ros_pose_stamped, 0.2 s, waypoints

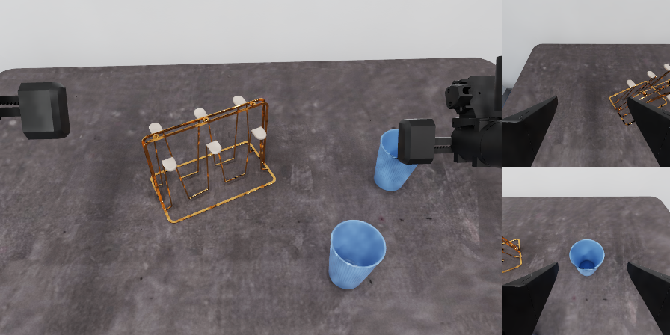R 389 -294 199, 76 2 -65, 2 -100 -1, 86. L 353 310 296, 78 1 -63, 1 -100 0, 86. Camera -35 15 623, 65 -2 -76, -3 -100 0
right_pose: {position: {x: 0.3894, y: -0.2936, z: 0.1988}, orientation: {x: -0.907, y: -0.009, z: -0.421, w: 0.009}}
right_gripper: {position: 0.0859}
left_pose: {position: {x: 0.3533, y: 0.3102, z: 0.2958}, orientation: {x: -0.902, y: -0.006, z: -0.431, w: 0.004}}
left_gripper: {position: 0.0858}

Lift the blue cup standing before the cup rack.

right_pose: {position: {x: 0.3890, y: -0.2870, z: 0.1339}, orientation: {x: -0.906, y: -0.017, z: -0.424, w: 0.006}}
left_pose: {position: {x: 0.3533, y: 0.3101, z: 0.2958}, orientation: {x: -0.902, y: -0.006, z: -0.431, w: 0.004}}
